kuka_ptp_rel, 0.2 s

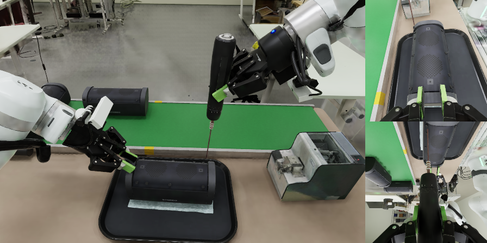R joints 16 -27 6 -135 58 118 89, 391 -81 316, 1 77 -64, -100 0 -1, 37. L joints -20 -17 2 -151 -70 127 128, 368 125 115, -6 -78 -63, -100 7 0, 30. Camera -51 -4 576, 79 -1 -62, 0 -100 1

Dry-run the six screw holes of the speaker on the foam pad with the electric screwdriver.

R: PTP_REL {A1 0.36, A2 0.34, A3 0.16, A4 -0.34, A5 0.25, A6 0.75, A7 -0.28}
R: GRIP(0.0)
L: GRIP(30.2)
